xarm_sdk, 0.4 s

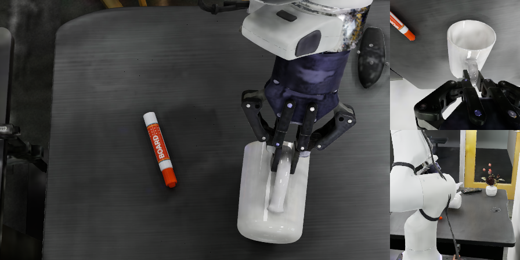R 595 -14 128, -15 -55 -82, 97 -23 -3, 17. Camera 468 -200 760, 3 35 -94, 100 -7 1
arm.set_servo_cartesian([595.1, -14.2, 128.3, -178.1, 34.8, 78.0])
arm.set_gripper_position(165)

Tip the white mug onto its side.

arm.set_servo_cartesian([604.1, -22.7, 146.1, -180.0, 41.8, 76.5])
arm.set_gripper_position(4)
